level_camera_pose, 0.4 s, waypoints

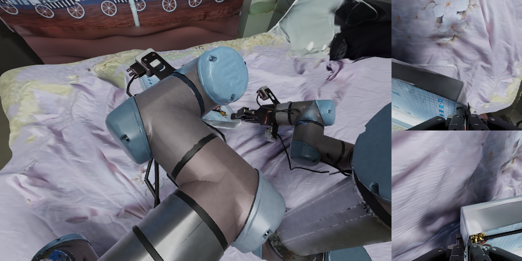R 152 683 368, -71 63 30, -67 -74 -6, 6. L -117 453 289, -51 78 37, -85 -39 -35, 4. Camera 785, 0 91 41, 100 0 0
R538671342429563530433426494006 L471613322449578537415461465004

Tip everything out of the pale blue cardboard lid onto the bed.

R538671341428563530433426495000 L471612322448577536415459465000
